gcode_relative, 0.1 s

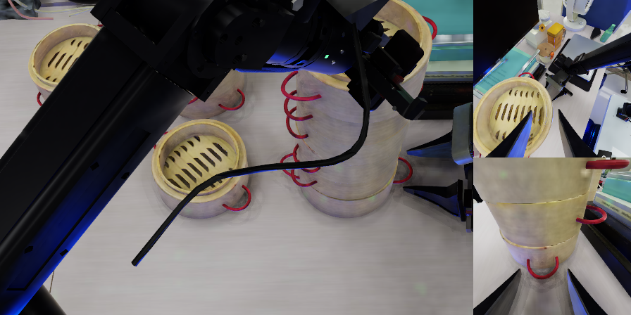R 386 -164 24, 18 94 -30, 98 -19 -2, 55. L 340 -87 321, 38 -62 -68, -85 -53 2, 35. Camera 1 0 725, 50 10 -86, 3 -100 -9

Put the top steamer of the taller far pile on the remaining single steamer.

T1 G91 G1 X-6.9 Y-6.3 Z2.2 A0.2 B0.0 C-1.4 S55.3
T2 G91 G1 X4.0 Y13.3 Z1.2 A0.0 B0.0 C1.4 S37.0
